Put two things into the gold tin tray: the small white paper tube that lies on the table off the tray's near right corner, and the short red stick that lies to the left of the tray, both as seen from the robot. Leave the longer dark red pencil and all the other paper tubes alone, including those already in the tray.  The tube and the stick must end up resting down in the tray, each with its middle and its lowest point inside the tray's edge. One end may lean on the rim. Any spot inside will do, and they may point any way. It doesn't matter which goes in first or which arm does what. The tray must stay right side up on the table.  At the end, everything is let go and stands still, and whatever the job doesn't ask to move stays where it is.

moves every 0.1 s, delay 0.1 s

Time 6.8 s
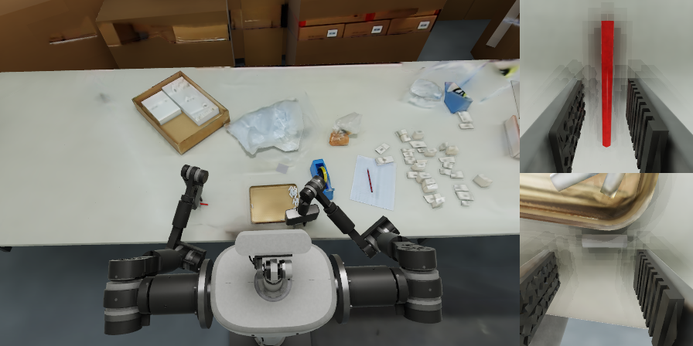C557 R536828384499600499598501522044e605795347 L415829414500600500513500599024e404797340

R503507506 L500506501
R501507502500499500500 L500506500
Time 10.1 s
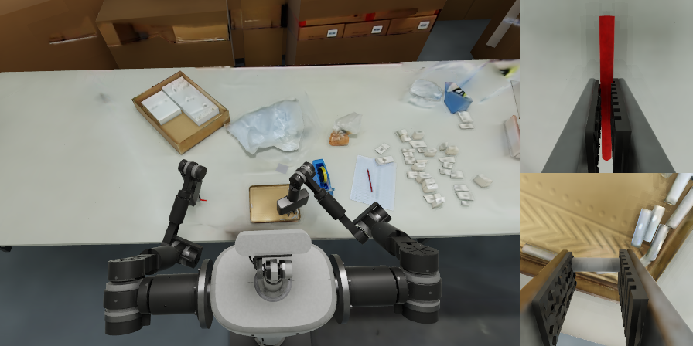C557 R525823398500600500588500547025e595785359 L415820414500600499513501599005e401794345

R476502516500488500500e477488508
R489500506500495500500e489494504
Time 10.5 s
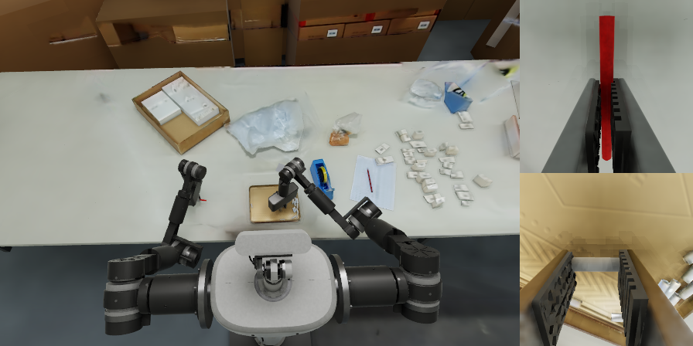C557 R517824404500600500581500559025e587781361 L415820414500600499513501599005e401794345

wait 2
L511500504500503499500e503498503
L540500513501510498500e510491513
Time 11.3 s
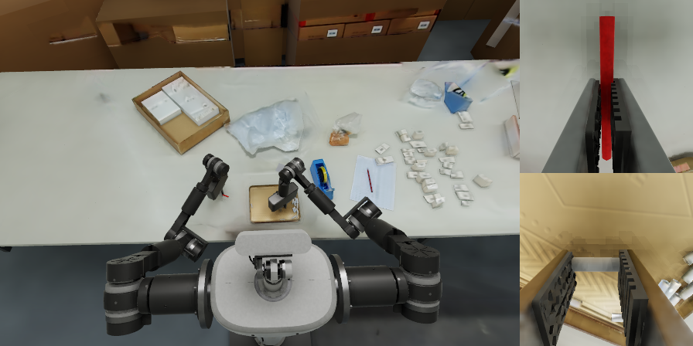C557 R517824404500600500581500559025e587781361 L455821423505600499548498587005e410783358

L594501497501525502500e535458531
L572503494501520504500e532460525
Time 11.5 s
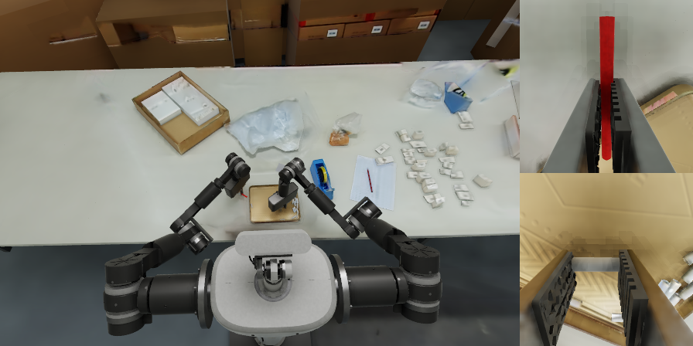C557 R517824404500600500581500559025e587781361 L471822423504600499561498579005e416777363

L548504495502514505500e525467518
L526501498501507503500e515479510
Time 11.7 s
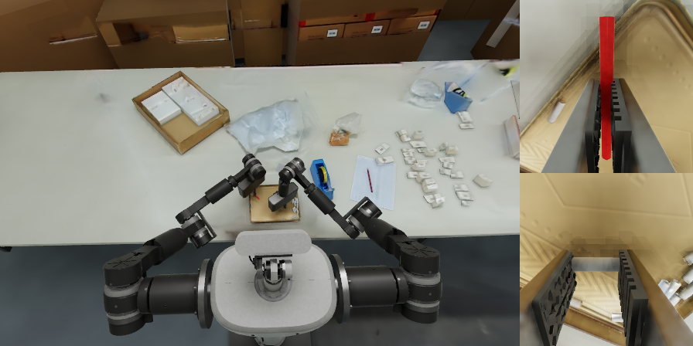C557 R517824404500600500581500559025e587781361 L485823422502600499571500571006e421770368

L509499500e507491504
L502499500
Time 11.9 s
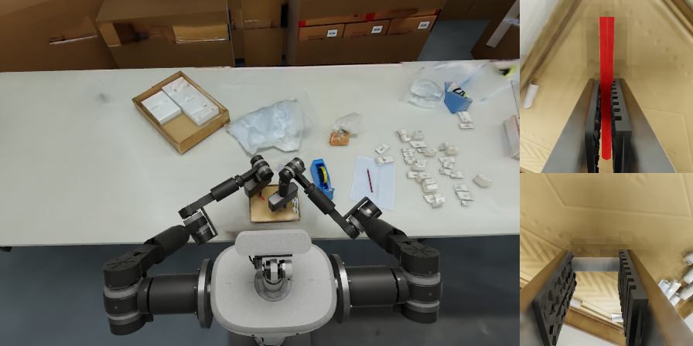C557 R517824404500600500581500559025e587781361 L489824422500600499573500568006e424766370

hold
hold
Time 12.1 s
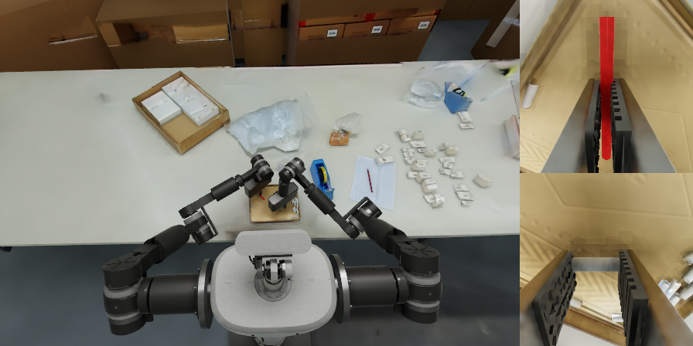C557 R517824404500600500581500559025e587781361 L489823422500600499573500568006e424766370

hold
R500505500 L500506500
R500510500 L500512500
R501511500 L500514500
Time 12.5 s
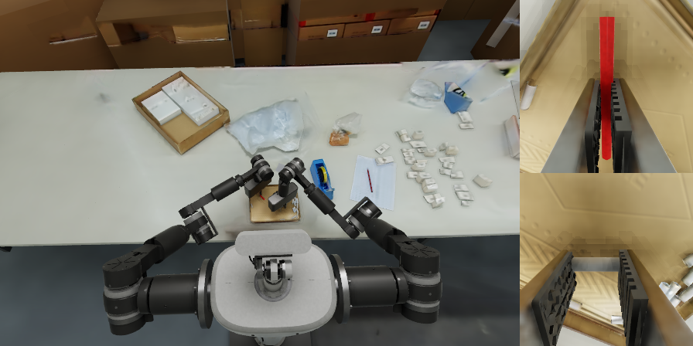C557 R516824404499600501581500559025e587781361 L489824422500600500573500568006e424766370

R501511500 L500514500
R500508499 L500510499
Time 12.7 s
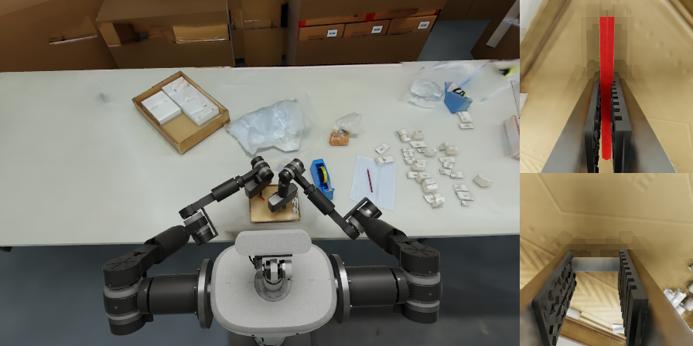C557 R516827404499600501580500559025e587782361 L489828423500600499573500568006e424767369

R500505499 L499506499
R500505500 L500505500
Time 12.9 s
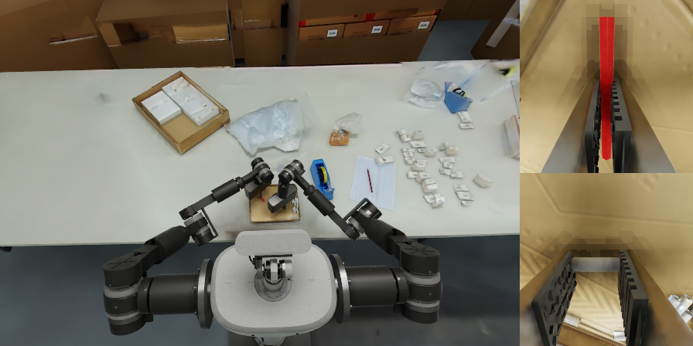C557 R516828404499600501580500559025e587782360 L489829422500600499573500568006e424767369

R501504500499500500515 L500504500500500500514
R501502500499500500515 L500502500500500500514
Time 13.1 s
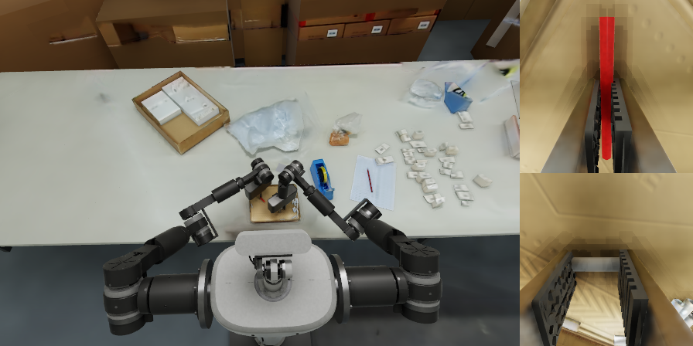C557 R516829404499600501580500559029e587782360 L489830422500600499573500568010e424767369

R500500500500500500505 L500500500500501500505
hold
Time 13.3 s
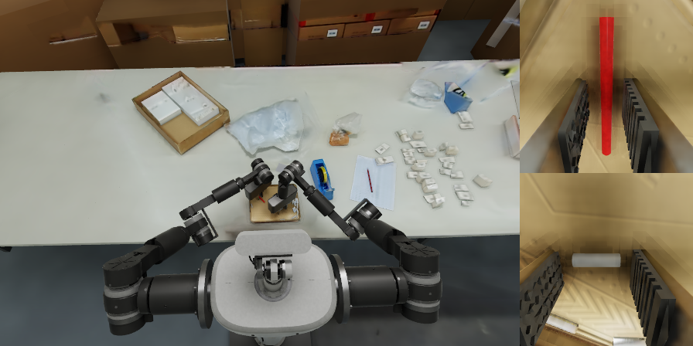C557 R516829404500600500580500560040e587782360 L489830422500600499574500567019e424768369

hold
hold
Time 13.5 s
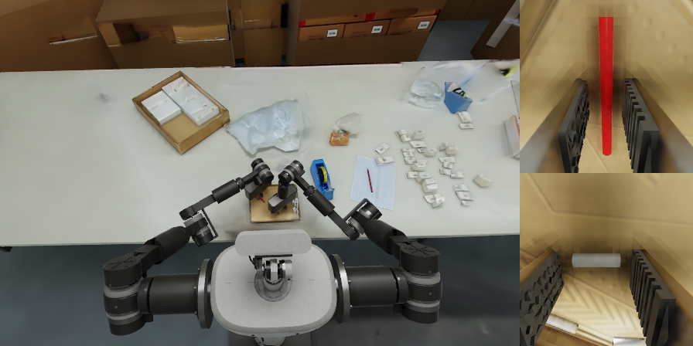C557 R516829404500600500580500560040e587782360 L489830422500600499574500567019e424768369

R500494500 L500494500
R500488500 L500488500
R499486501 L500486500
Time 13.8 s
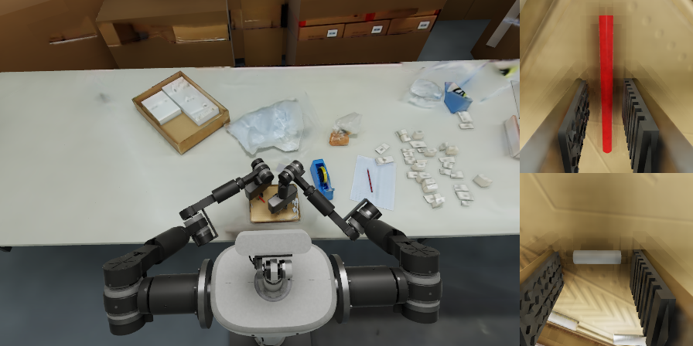C557 R516828403500600500580500560040e587782360 L489829422500600499574500567019e424767369

R500486501 L500486500
R500489501 L500490501
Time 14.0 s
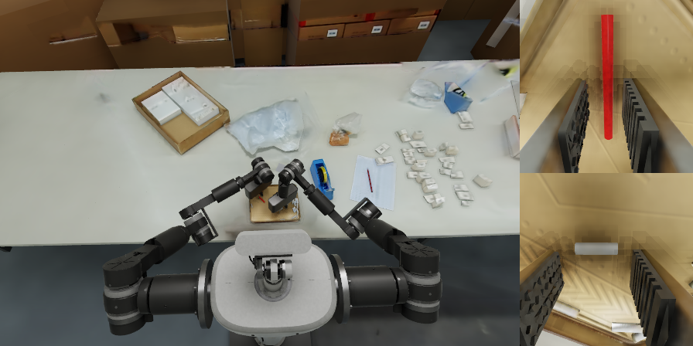C557 R517826403500600500580500560040e587781361 L489827422500600500574500567019e424767369

R499489501500500500525 L501489501500500500525
R500487500500501500525 L500487500500500500525
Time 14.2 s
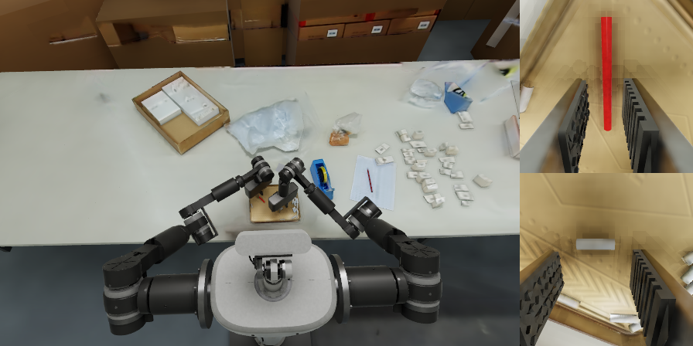C557 R517824404500600500580500560047e587780362 L489825422500600499574501567026e424766370

R500485501501501500510 L500485501501500500510
R499486501 L500485501
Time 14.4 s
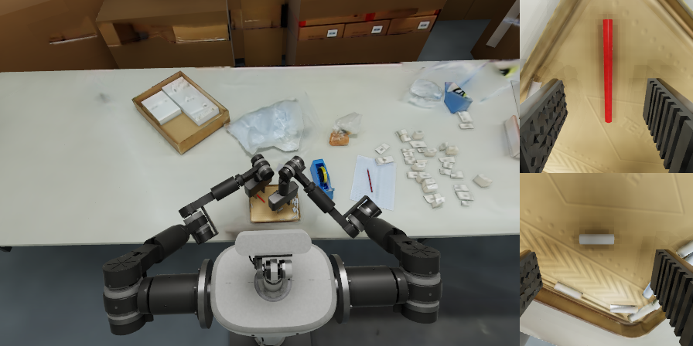C557 R517821404500600500581500559064e586780363 L489822422500600500574501567044e424765370

R499488501 L501487500
R499493501 L501494500
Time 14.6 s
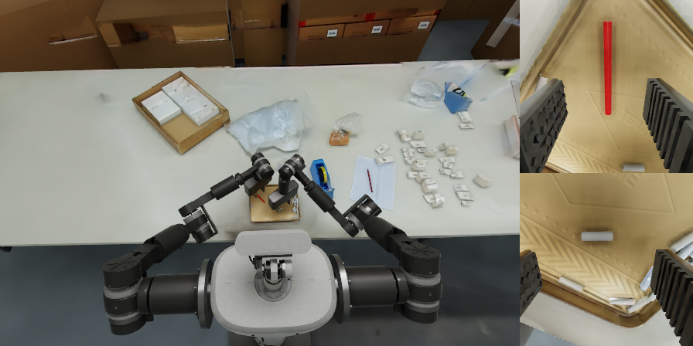C557 R517818404500600500581500559064e586779363 L489818422499600500574500567044e424764371

R500498500
hold
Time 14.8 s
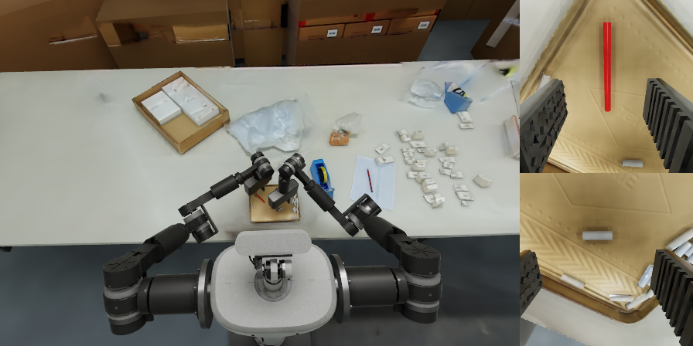C557 R517817404500600500581500559064e586778364 L489818422499600500574500567044e424764371

hold
hold
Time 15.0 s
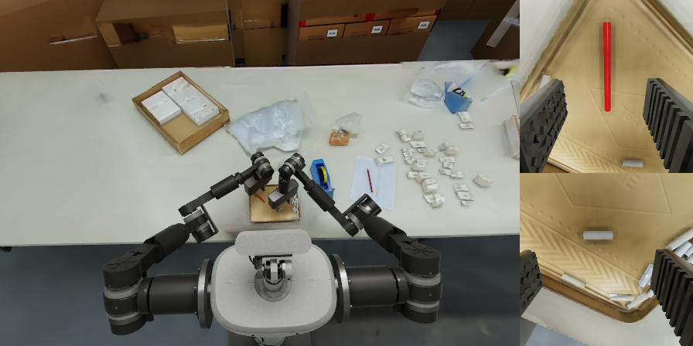C557 R517817404500600500581500559064e586778364 L489818422499600500574500567044e424764371

hold
hold
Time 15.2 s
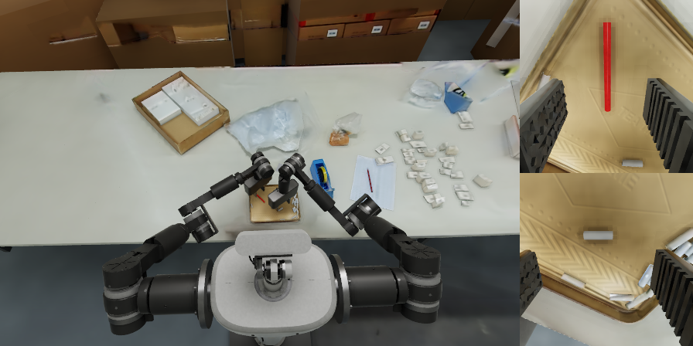C557 R517817404500600500581500559064e586778364 L489818422499600500574500567044e424764371

hold
hold
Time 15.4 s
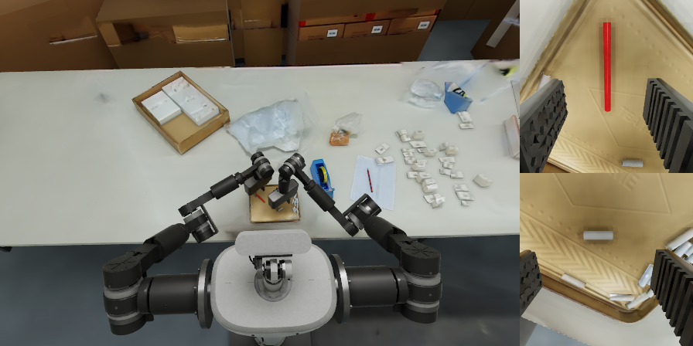C557 R517817404500600500581500559064e586778364 L489818422499600500574500567044e424764371

hold
hold
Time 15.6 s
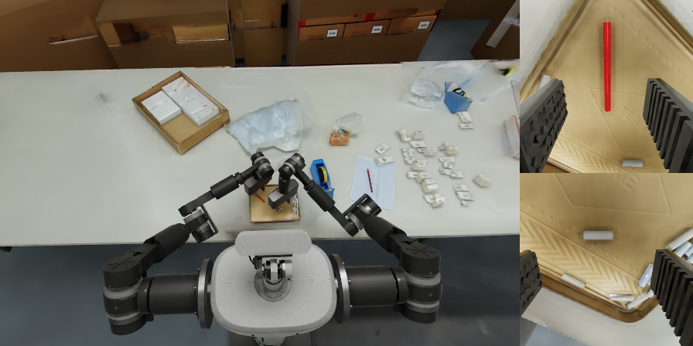C557 R517817404500600500581500559064e586778364 L489818422499600500574500567044e424764371

hold
hold
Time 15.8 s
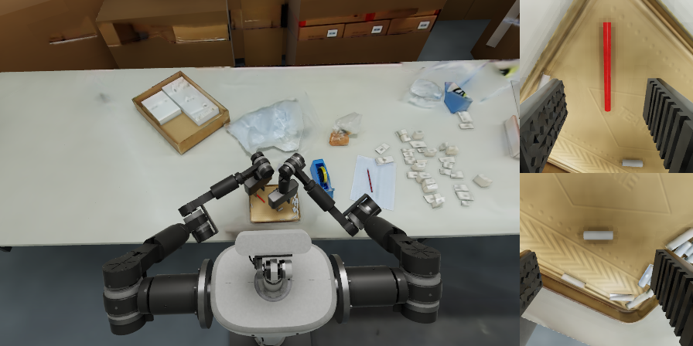C557 R517817404500600500581500559064e586778364 L489818422499600500574500567044e424764371

hold
hold
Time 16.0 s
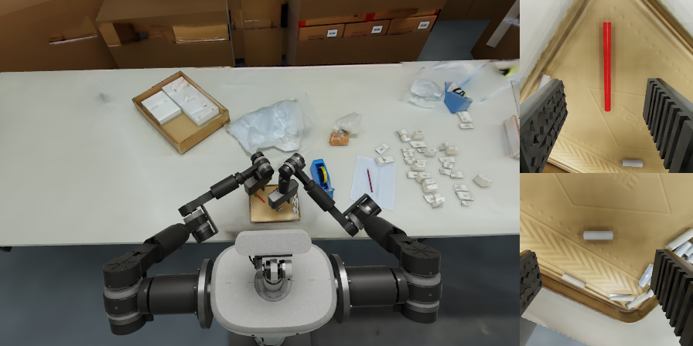C557 R517817404500600500581500559064e586778364 L489818422499600500574500567044e424764371

done
